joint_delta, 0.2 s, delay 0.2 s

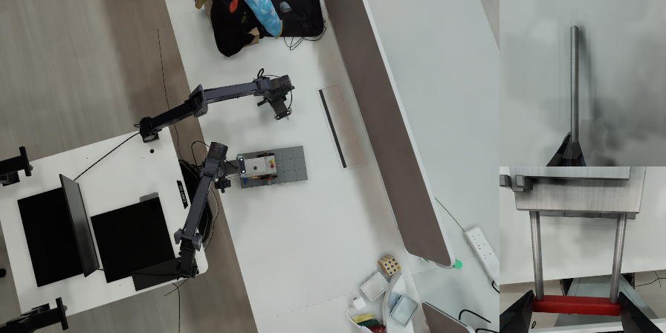R joints 57 122 120 -84 11 64, 265 35 145, 16 -3 -99, -15 -99 1, 67. L joints -2 147 140 -59 5 84, 582 269 32, 33 -8 -94, -94 -9 -32, 6. Camera 334 -94 1469, 3 9 -100, 95 -30 0

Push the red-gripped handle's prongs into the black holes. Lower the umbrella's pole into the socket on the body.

R501482472521500499459 L500500500500500500494
